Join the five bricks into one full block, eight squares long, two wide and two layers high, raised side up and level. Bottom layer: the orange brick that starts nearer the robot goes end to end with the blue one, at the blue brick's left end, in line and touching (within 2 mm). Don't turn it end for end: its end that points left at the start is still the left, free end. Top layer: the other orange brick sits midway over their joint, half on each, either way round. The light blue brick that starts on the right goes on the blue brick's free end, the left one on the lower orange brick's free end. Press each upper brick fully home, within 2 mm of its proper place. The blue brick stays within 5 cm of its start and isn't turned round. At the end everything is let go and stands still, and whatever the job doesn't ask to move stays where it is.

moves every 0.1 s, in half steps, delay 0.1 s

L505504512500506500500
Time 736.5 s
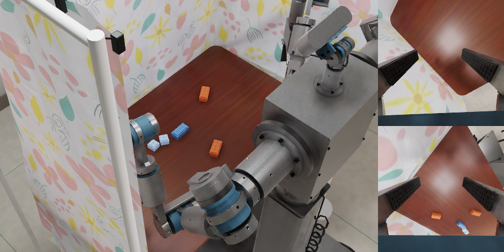C551 R589831585500600499502499400092e586799538 L440830453480596518598519508092e484812417

R499496501 L508508523500510497500
R497496500 L519514547499522496500
L529518569500534494500
L534522581500538494491
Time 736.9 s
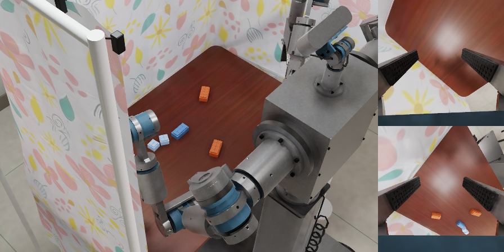C551 R589831585501600499502499400092e586799538 L443833460485597519598517494092e485812419

L535524585499540493491e490492507
L538526585499542493489e483488505
L538524585500542494495
L536524586499540493492
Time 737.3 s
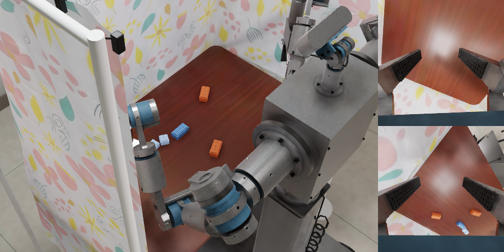C551 R589831585501600499502499400092e586799538 L452838479497598521592511462080e484810422

L535524585499540493494
L536522586500540492491e474470524
L536522586500540492495e469464526
L534522586500542494492
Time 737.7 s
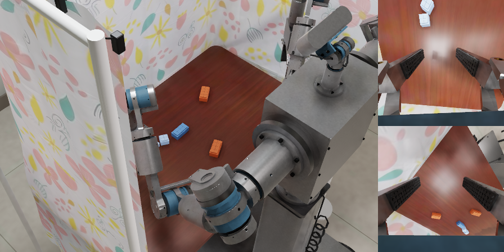C551 R589831585501600499502499400092e586799538 L462844498509598519574506434071e481804429

L535522588499540493495
L536522589499540493491
L536522589500540494494
L535518585499538493492e488420560
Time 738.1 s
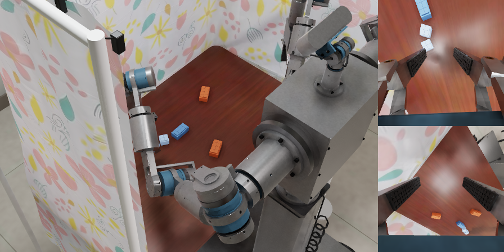C551 R589831585500600499502499400092e586799538 L469849516519597513549502413061e478793440

L532516579499536493500e493404566
L519510556502524496500
L511504536500512497500
L505502520
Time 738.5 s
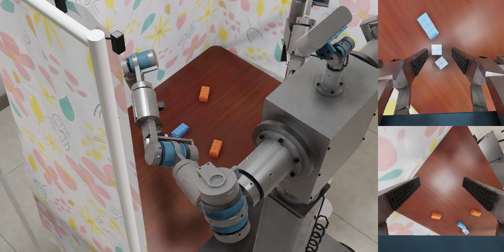C551 R589831585500600499502499400092e586799538 L475853530525596506526499404055e478777452

L500498508
Le493506493
Le493506493
hold
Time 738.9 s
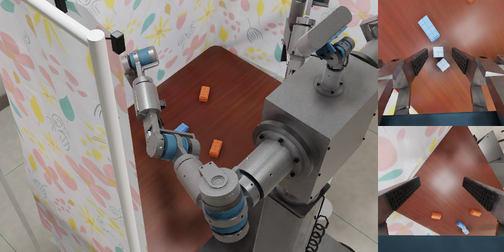C551 R589831585500600499502499400092e586799538 L476853531526596505524499403055e479773455

hold
hold
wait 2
L501512501
L501524504
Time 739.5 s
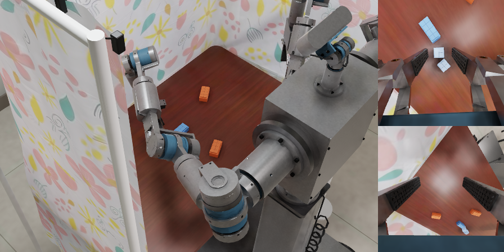C551 R589831585500600499502499400092e586799538 L476853532526596506525499403055e479773455

L501544504
L500558503e506510497
L501544501e502508496
L500528500e500510494
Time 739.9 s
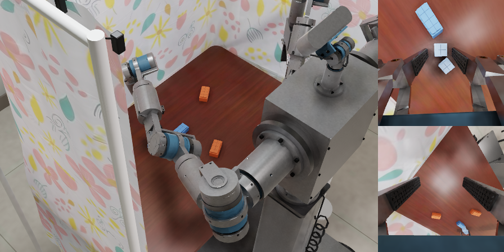C551 R589831585500600499502499400092e586799538 L475862533526596506526499403055e481773456

L500514500501498499460e497510494
L500502500501498499460e495510491
L499502499500500500460
L500500500500500500471
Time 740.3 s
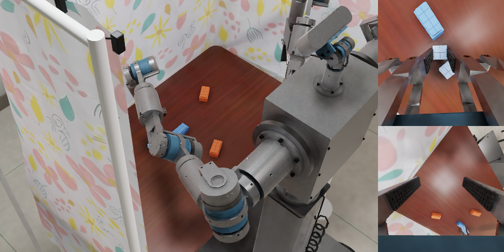C551 R589831585500600499502499400092e586799538 L477865533527596507525500403030e481774456

L500500500500500500471
L500500500500500500471
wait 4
L500490500
L500480500
L493468504500490500490
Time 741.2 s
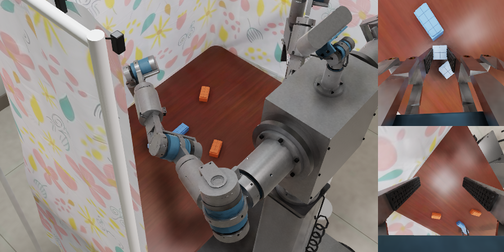C551 R589831585500600499502499400092e586799538 L477863533527596507525500403030e481774455

L487458509499480501490
L475476517501460501490
L465496524501444501490e476520474
L465504524500444500490e479510481
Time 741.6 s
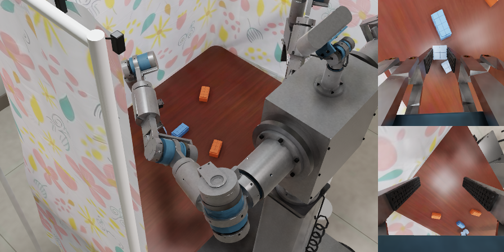C551 R589831585500600499502499400092e586799538 L473857536523596513548500412030e478776452

L465502524500446500490
L478520515500466500490
L490540507500486500490
L496534501
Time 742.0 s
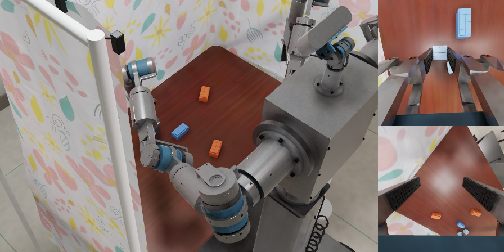C551 R589831585500600499502499400092e586799538 L467860540518596520574500432030e475778450

L500522500
L500510500
hold
hold
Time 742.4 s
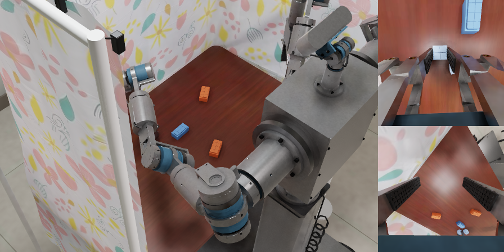C551 R589831585500600499502499400092e586799538 L465865540518596520575500434030e476779449

hold
L500500500500500500518
L500500500500500500518
L501500501500500500516
L500500500500500500505
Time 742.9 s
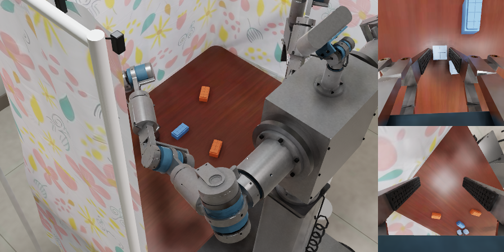C551 R589831585500600499502499400092e586799538 L465865540518596520575500434044e476779449

hold
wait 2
L500488500
L500474500
L511452498500498500500
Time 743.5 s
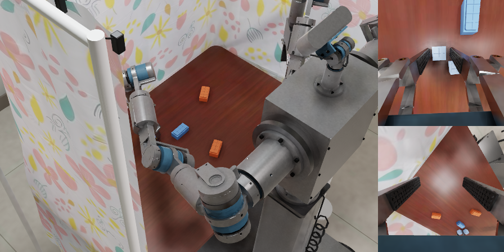C551 R589831585500600499502499400092e586799538 L466864540518596520575500434046e476780449

L521434494500496500500
L554462482500490500500
L584494473501482501500e502562455
L593508465500482500500e509560456
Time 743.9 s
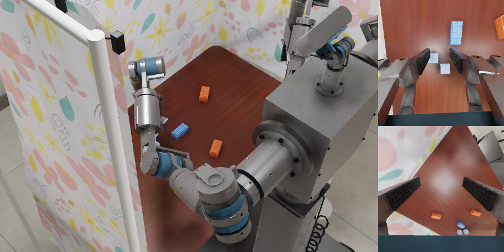C551 R589831585500600499502499400092e586799538 L475853539516596522580501440046e476784446

L595506467500484500500
L596506468500484500505
L596506468499484499505
L595504470500482500500
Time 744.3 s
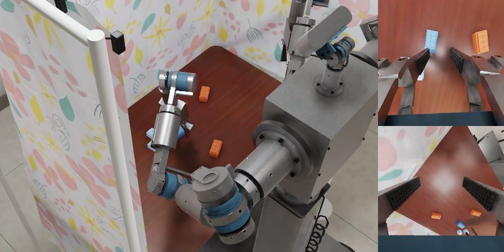C551 R589831585500600499502499400092e586799538 L495854531513596524588500452048e480796438

L596504471500482500500e529528487
L590504471500484500500e522518491
L583504472500486500500
L559502481500490500500
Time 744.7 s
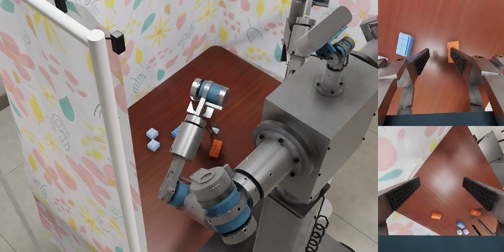C551 R589831585500600499502499400092e586799538 L515855525509596526593500464049e487802436

L537502490500494500500
L517500495e491494503
Le483490502
hold
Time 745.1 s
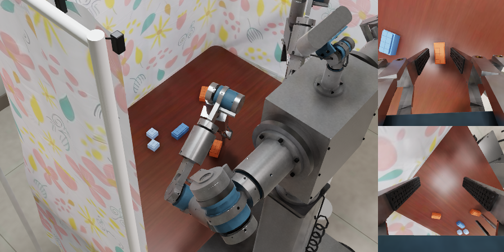C551 R589831585500600499502499400092e586799538 L524855523509596526595500468049e491804436

hold
hold
hold
hold
